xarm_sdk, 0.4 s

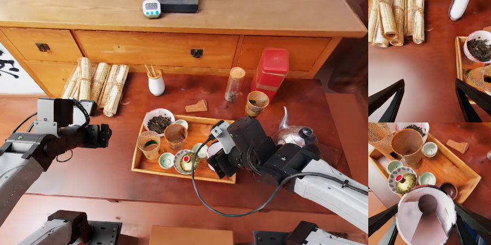R 234 -89 137, 43 41 -81, 69 -72 0, 81. L 279 302 156, 60 -2 -80, -3 -100 0, 88. Camera -17 -1 709, 53 4 -85, 5 -100 -1
right.set_servo_cartesian([234.2, -89.2, 137.5, 179.7, -36.0, 44.1])
right.set_gripper_position(699)
left.set_servo_cartesian([279.2, 301.7, 156.3, 179.7, -36.7, -1.5])
left.set_gripper_position(761)

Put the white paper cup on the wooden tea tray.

right.set_servo_cartesian([234.5, -87.4, 115.7, 179.7, -36.2, 44.1])
right.set_gripper_position(667)
left.set_servo_cartesian([279.4, 301.6, 156.5, 179.7, -36.8, -1.5])
left.set_gripper_position(766)
